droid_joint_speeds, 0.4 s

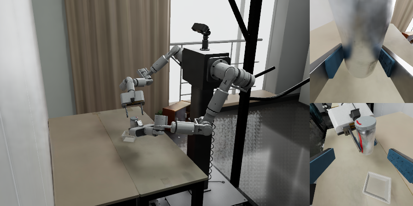R joints -47 73 51 -75 85 65 -50, 487 -32 206, 12 84 -52, 97 -22 -12, 94. L joints -113 -95 107 -73 -69 64 74, 518 52 139, 19 -93 -31, -98 -20 0, 50. Camera 946 1615 908, -32 -88 -34, -94 34 0

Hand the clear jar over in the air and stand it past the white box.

[0.02, 0.09, -0.19, 0.17, 0.25, -0.43, -0.44, 0.00, 0.00, 0.00, 0.00, 0.00, 0.00, 0.00, 0.00, 0.91]
